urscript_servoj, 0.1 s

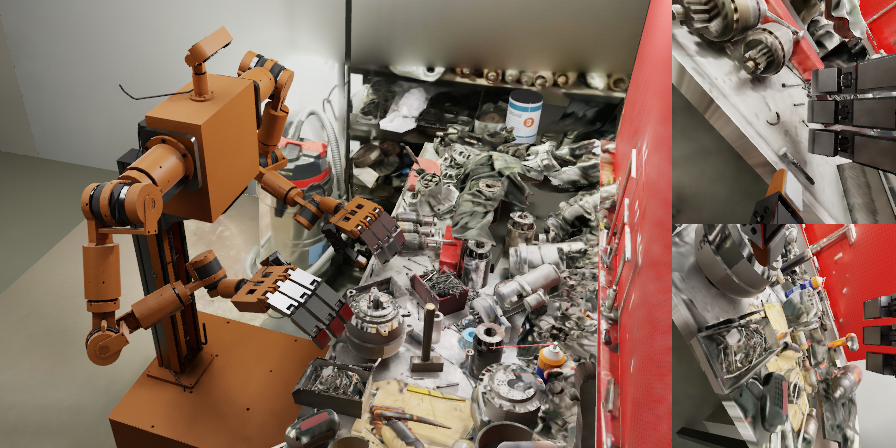R joints 102 -63 -130 -117 -88 70 101, 465 -356 209, 55 25 -80, -37 93 3, 114, tips -129 -32 147, -226 -161 109, -205 -195 105, -177 -220 91. L joints -71 -89 -71 97 -139 -34 -10, 453 107 25, 33 13 -94, 92 16 35, 42, tips -134 62 126, -137 109 126, -113 136 126, -88 160 114. Camera 915 -1471 1281, -28 78 -56, 94 34 0
servoj([1.7742, -1.0940, -2.2701, -2.0423, -1.5352, 1.2151, 1.7604]) # right
rq_move(0) # right
set_thumb([-0.129, -0.032, 0.147]) # right
set_index([-0.226, -0.161, 0.109]) # right
set_middle([-0.205, -0.195, 0.105]) # right
set_ring([-0.177, -0.220, 0.091]) # right
servoj([-1.2458, -1.5525, -1.2365, 1.6934, -2.4335, -0.5850, -0.1800]) # left
rq_move(166) # left
set_thumb([-0.134, 0.062, 0.126]) # left
set_index([-0.137, 0.109, 0.126]) # left
set_middle([-0.113, 0.136, 0.126]) # left
set_ring([-0.088, 0.160, 0.114]) # left

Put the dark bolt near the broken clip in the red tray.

set_thumb([-0.130, -0.032, 0.146]) # right
set_index([-0.225, -0.161, 0.110]) # right
set_middle([-0.204, -0.194, 0.105]) # right
set_ring([-0.176, -0.220, 0.091]) # right
servoj([-1.2433, -1.5562, -1.2357, 1.6880, -2.4356, -0.5910, -0.1763]) # left
rq_move(169) # left
set_thumb([-0.134, 0.063, 0.126]) # left
